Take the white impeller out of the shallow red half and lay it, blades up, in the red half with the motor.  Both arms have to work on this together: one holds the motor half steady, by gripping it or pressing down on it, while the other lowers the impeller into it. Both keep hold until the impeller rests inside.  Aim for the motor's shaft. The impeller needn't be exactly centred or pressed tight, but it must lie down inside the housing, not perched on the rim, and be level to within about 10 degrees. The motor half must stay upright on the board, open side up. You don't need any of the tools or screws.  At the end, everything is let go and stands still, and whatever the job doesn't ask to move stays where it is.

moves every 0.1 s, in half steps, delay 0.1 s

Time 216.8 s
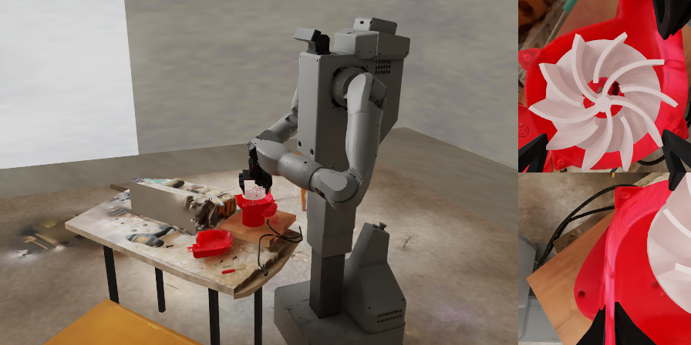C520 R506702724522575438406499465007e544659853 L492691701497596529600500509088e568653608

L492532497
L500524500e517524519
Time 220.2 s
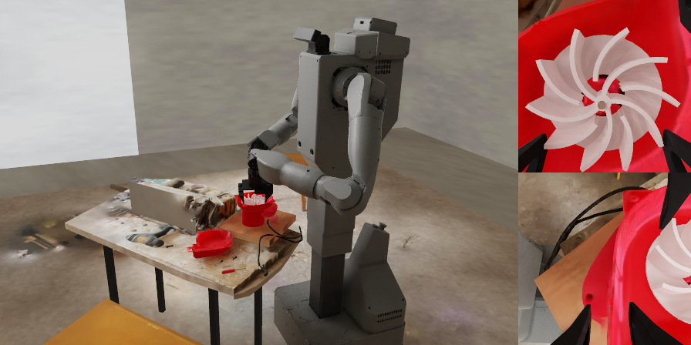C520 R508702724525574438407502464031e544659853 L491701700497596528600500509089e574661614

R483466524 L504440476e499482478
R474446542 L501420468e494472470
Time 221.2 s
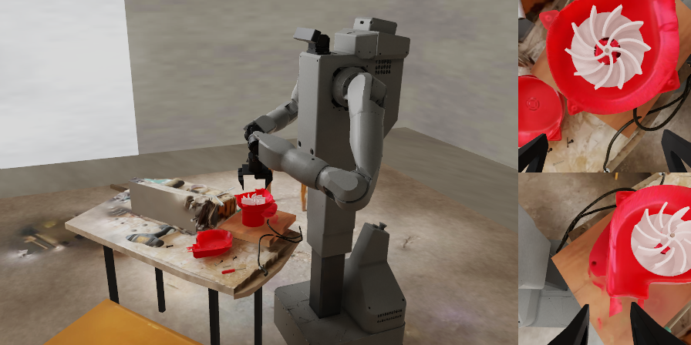C520 R502686737524575438406500465033e542646865 L491681689496596528600501509089e574652605

R494500498
hold
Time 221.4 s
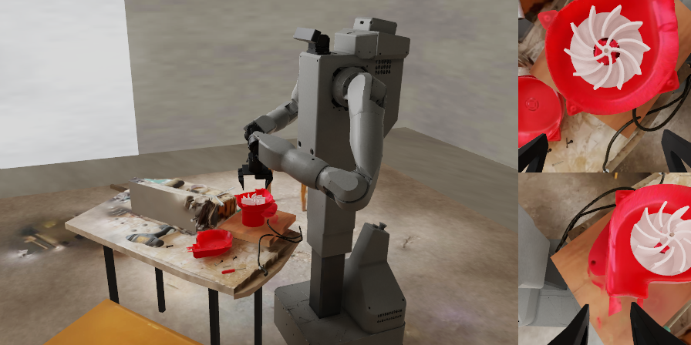C520 R502686737524575438406500465033e542646865 L491681689496596528600501509089e574652605

hold
hold
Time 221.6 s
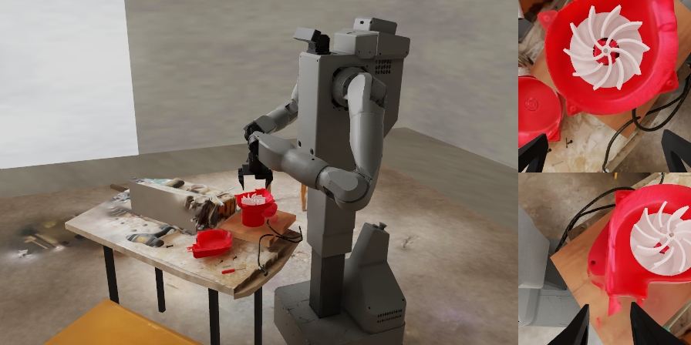C520 R502686737523575438406500465033e542646865 L492681689496596528600501509089e574652605

hold
hold
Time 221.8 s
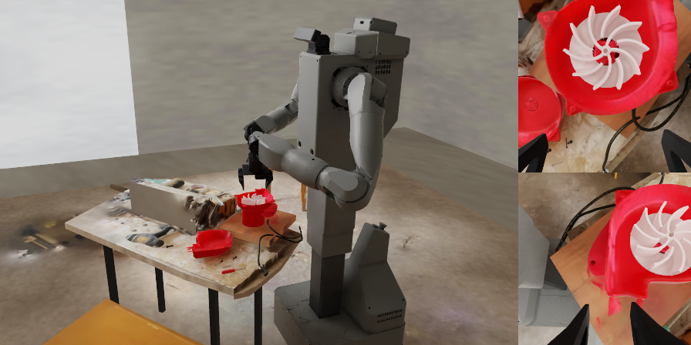C520 R502686737523575438406500465033e542646865 L492681689497596528600501509089e574652605

hold
hold
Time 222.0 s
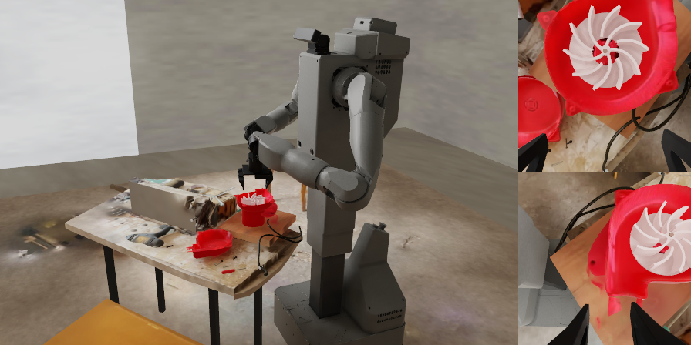C520 R502686737523575438406500465033e542646865 L492681689497596528600501509089e574652605

hold
hold
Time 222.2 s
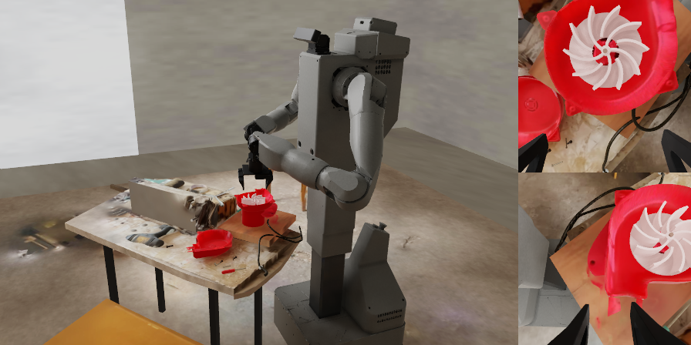C520 R502686737523575438406500465033e542646865 L492681689497596528600501509089e574652605

hold
hold
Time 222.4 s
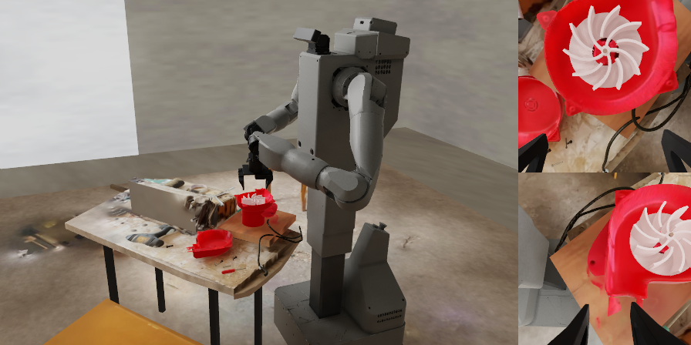C520 R502686737523575438406500465033e542646865 L492681689497596528600501509089e574652605

hold
hold
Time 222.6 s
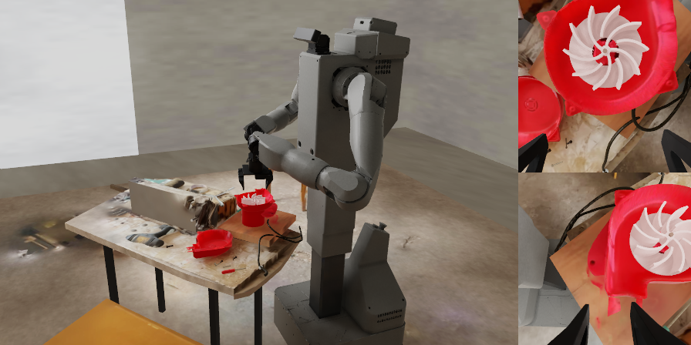C520 R502686737523575438406500465033e542646865 L492681689497596528600501509089e574652605

done
